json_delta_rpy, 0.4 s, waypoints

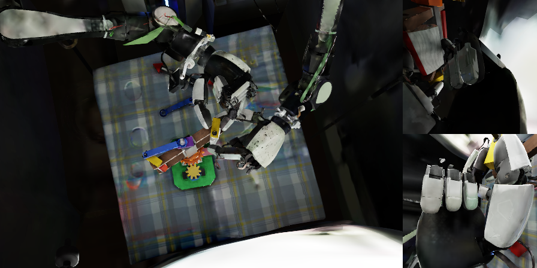R 479 22 217, 82 -31 -47, -36 -93 -2, 14, tips 39 93 70, 40 53 76, 22 77 8, 37 76 -6, 51 75 -20. L 486 24 133, -41 -90 16, 91 -41 3, 46, tips 44 -105 69, 42 -32 71, 27 -70 9, 41 -69 -5, 55 -66 -17. Camera 666 -52 1104, -19 5 -98, 23 97 0

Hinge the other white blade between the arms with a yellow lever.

{"right": {"position": {"x": -0.1, "y": 0.2, "z": 0.2}, "grip": 0.00, "thumb": {"thumb_x": 0.1, "thumb_y": 0.4, "thumb_z": 0.0}, "index": {"index_x": 0.0, "index_y": -0.7, "index_z": 0.3}}, "left": {"position": {"x": -1.3, "y": -1.5, "z": -0.5}, "rotation": {"roll": -0.3, "pitch": 0.3, "yaw": 2.6}, "grip": 0.44, "thumb": {"thumb_x": 0.0, "thumb_y": -0.4, "thumb_z": 0.1}}}
